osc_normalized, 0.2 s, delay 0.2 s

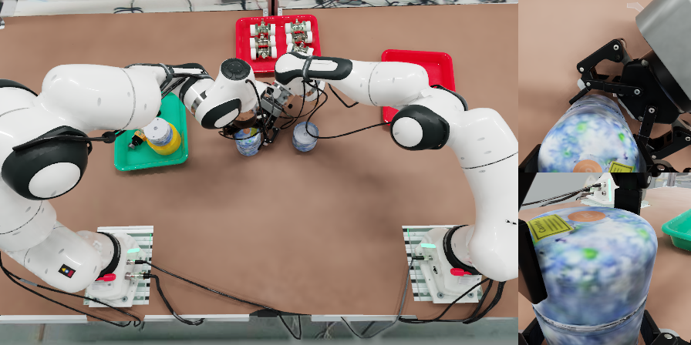R 385 96 22, -70 59 -42, 65 76 -1, 89. L 387 96 93, 0 0 -100, 20 -98 0, 88. Camera -62 34 1051, 31 2 -95, -2 -100 -3

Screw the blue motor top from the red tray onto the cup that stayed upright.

[0.001, -0.002, 0.000, 0.000, 0.000, 0.000, -1.00, 0.000, 0.000, 0.000, 0.000, 0.000, 0.000, -0.10]
